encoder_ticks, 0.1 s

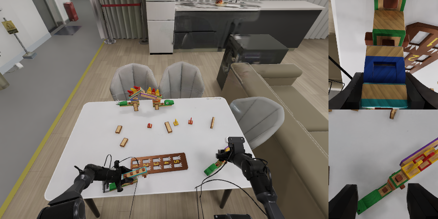R joints -4 55 -45 1 43 -2, 270 -305 232, 67 -3 -74, -4 -100 1, 51. L joints 13 85 -31 -57 56 -55, 229 190 89, 18 -65 -74, 96 28 -1, 31. Camera -68 23 907, 69 -3 -72, -5 -100 0
2000,2671,1532,2062,2535,2028,51,2201,3010,1691,1405,2682,1427,31

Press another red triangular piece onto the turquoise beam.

2000,2671,1532,2062,2535,2028,52,2200,3019,1692,1395,2677,1446,0
